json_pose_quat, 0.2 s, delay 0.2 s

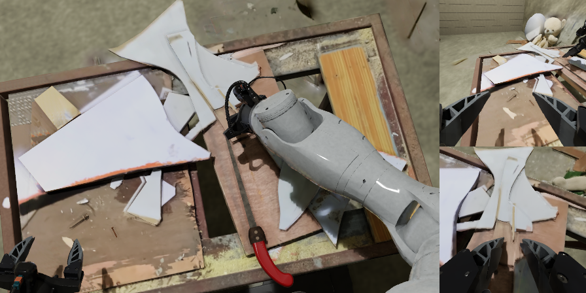R 466 -110 58, 43 20 -88, 42 -91 0, 34. L 250 302 165, 78 -22 -59, -27 -96 1, 79. Camera 98 13 1205, 26 -5 -97, -19 -98 0
{"right": {"position": [0.466, -0.110, 0.058], "rotation": [0.055, -0.947, -0.210, -0.238], "gripper": 0.034}, "left": {"position": [0.250, 0.302, 0.165], "rotation": [0.065, 0.884, -0.119, 0.448], "gripper": 0.079}}

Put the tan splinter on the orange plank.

{"right": {"position": [0.473, -0.107, 0.037], "rotation": [0.051, -0.947, -0.211, -0.237], "gripper": 0.026}}
